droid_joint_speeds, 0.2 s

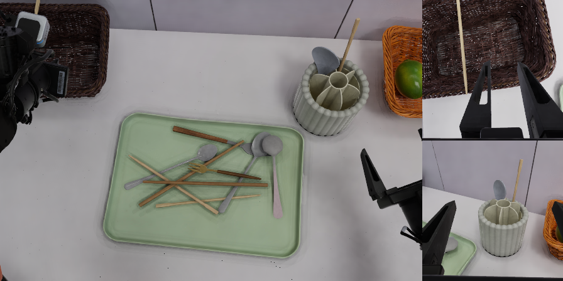R joints 8 75 -14 -67 14 1, 317 -244 237, 93 38 5, 38 -93 -1, 95. L joints -2 103 -92 28 3 11, 459 328 200, 73 4 -69, -11 -98 -17, 26. Camera 71 27 925, 33 2 -94, 5 -100 0

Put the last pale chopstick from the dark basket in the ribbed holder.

[-0.04, 0.02, 0.10, -0.19, 0.06, -0.05, 0.00, 0.12, 0.82, -1.41, 1.08, 0.44, 0.20, 0.75]
